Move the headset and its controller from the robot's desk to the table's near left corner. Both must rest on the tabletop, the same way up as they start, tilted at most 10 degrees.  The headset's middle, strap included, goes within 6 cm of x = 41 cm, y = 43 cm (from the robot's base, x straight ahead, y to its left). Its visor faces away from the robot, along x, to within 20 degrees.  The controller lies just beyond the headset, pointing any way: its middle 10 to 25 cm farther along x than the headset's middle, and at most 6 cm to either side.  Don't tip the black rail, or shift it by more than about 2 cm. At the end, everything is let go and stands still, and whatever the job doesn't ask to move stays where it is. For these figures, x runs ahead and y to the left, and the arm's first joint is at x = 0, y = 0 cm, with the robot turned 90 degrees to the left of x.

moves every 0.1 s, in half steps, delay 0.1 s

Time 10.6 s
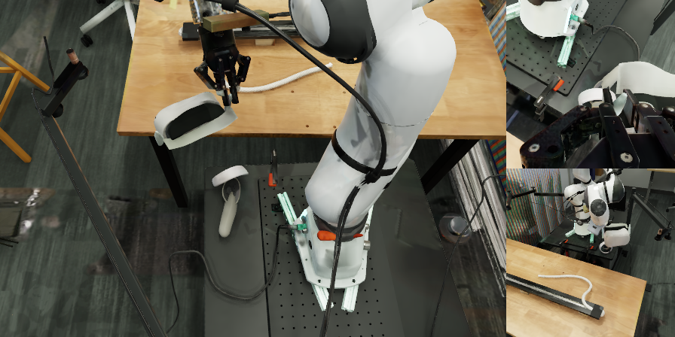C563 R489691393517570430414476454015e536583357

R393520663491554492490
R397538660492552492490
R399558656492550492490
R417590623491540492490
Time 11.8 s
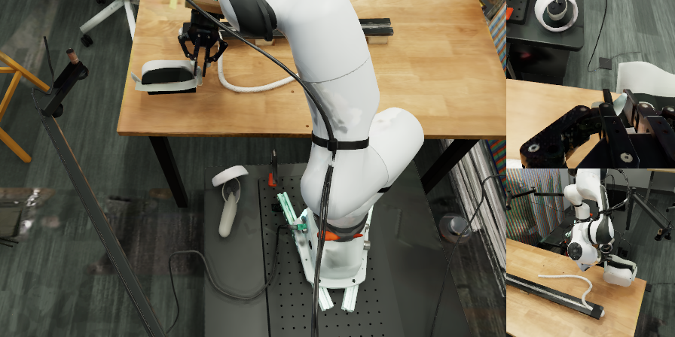C563 R467717432486567427403478497015e515608388

R483560499
R483552499
R483550499
R484540497
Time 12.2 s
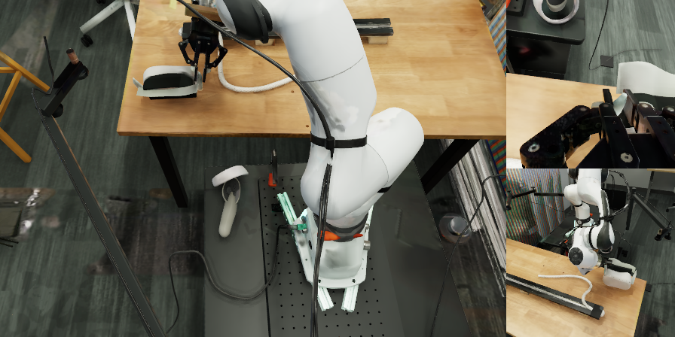C563 R467724433487567427402478498015e513612390

R486534498
R486528498
R486524498
R486524498
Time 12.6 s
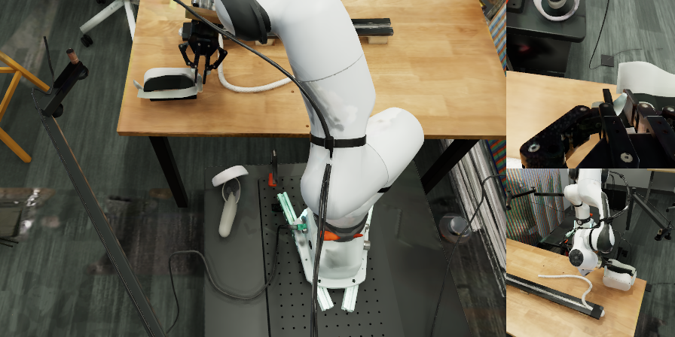C563 R466725433487567427402478498015e513613390

R486524496
R488524497
R492518499
R496510500
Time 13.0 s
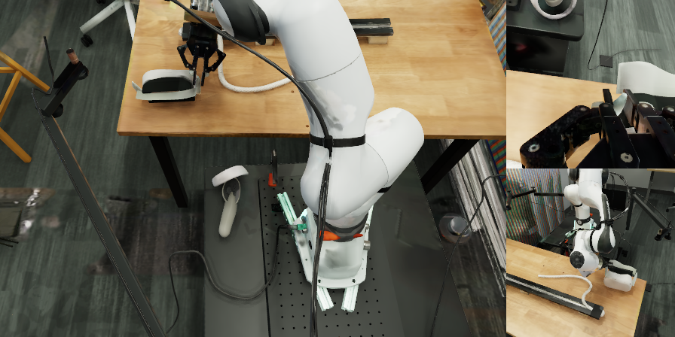C563 R465728433486567427403478498015e512614391

hold
hold
hold
hold
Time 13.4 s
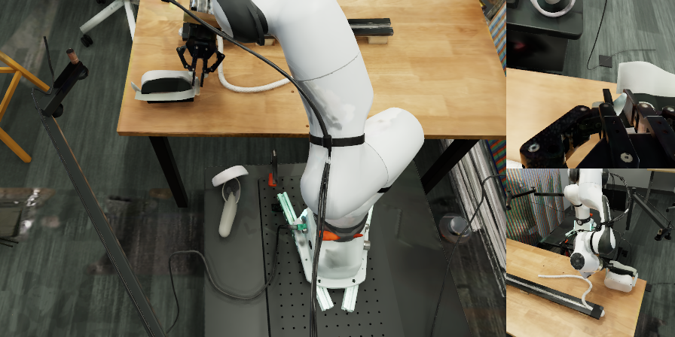C563 R464728433486567427403477498015e512615392

R501500498500502500521
R501500498500502500521
R501498498500502500520
R506500496501500498512
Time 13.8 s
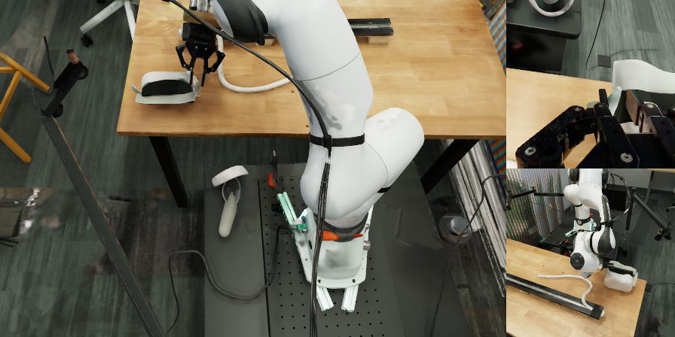C563 R464728433485566427403477498028e512615392

R506500496
R505500493
R505480493
R505460493
R506420492
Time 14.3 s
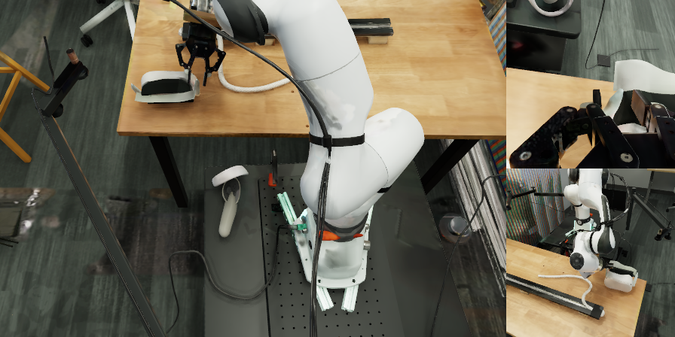C563 R464728433485567427403476498035e512614391

R507386490
R520380450512504488505
R532388413523510477505
R541428361535514470510
